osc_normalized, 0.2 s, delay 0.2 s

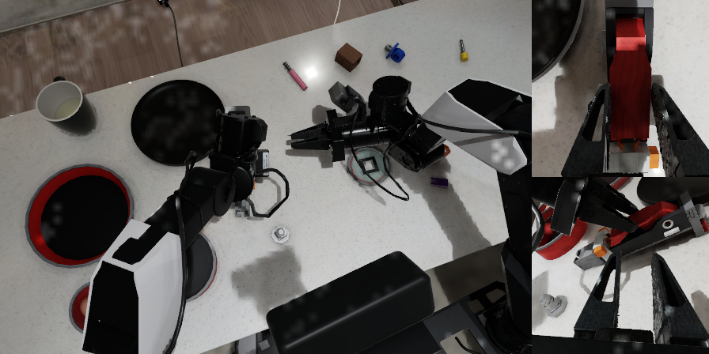R 424 -122 78, 31 94 -17, 80 -35 -49, 21. L 450 -15 54, 51 -22 -83, -40 -92 0, 29. Camera 186 51 718, 29 -13 -95, -41 -91 0

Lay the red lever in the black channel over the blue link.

[0.000, 0.000, 0.000, 0.000, 0.000, 0.000, 0.59, -0.013, 0.008, -0.006, 0.000, 0.000, 0.000, 1.00]
